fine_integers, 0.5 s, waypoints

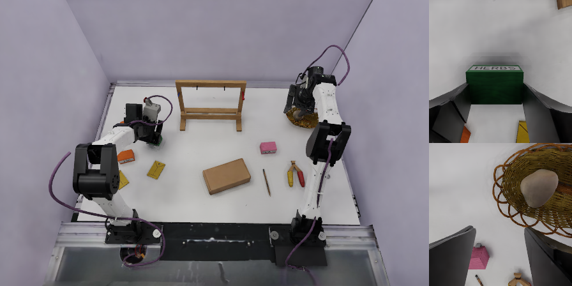R 517 -344 107, 35 9 -93, -18 -97 -16, 61. L 403 285 56, 56 -17 -81, -29 -96 0, 64. Camera -149 10 974, 50 0 -87, 1 -100 1
51675,-34368,10656,-29474,3077,-5229,6146,40349,28478,5631,28724,-4206,9291,6382

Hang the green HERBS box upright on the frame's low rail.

46277,-26233,15951,-26995,3818,-2557,6201,37999,23480,9625,26318,-6411,12406,5019
